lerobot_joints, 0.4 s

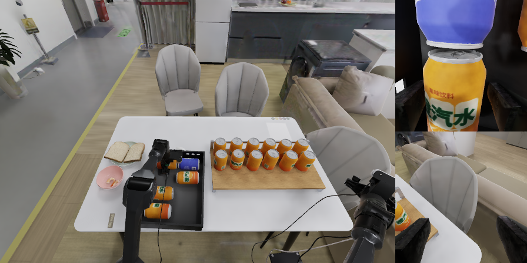R joints -45 62 -50 0 18 0, 247 -544 291, 61 -67 -44, -73 -69 4, 83. L joints -4 133 -110 -1 59 85, 509 238 32, 20 -1 -98, -98 2 -20, 76. Camera -82 75 895, 70 0 -71, 1 -100 1
{"right_j1.pos": -45.0, "right_j2.pos": 62.1, "right_j3.pos": -49.7, "right_j4.pos": -0.4, "right_j5.pos": 17.8, "right_j6.pos": 0.3, "right_grip.pos": 99, "left_j1.pos": -4.0, "left_j2.pos": 133.3, "left_j3.pos": -109.7, "left_j4.pos": -1.2, "left_j5.pos": 58.9, "left_j6.pos": 85.4, "left_grip.pos": 91}

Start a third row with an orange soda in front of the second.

{"right_j1.pos": -45.0, "right_j2.pos": 62.1, "right_j3.pos": -49.7, "right_j4.pos": -0.4, "right_j5.pos": 17.8, "right_j6.pos": 0.3, "right_grip.pos": 99, "left_j1.pos": -4.2, "left_j2.pos": 133.6, "left_j3.pos": -110.9, "left_j4.pos": -1.7, "left_j5.pos": 59.5, "left_j6.pos": 85.9, "left_grip.pos": 88}
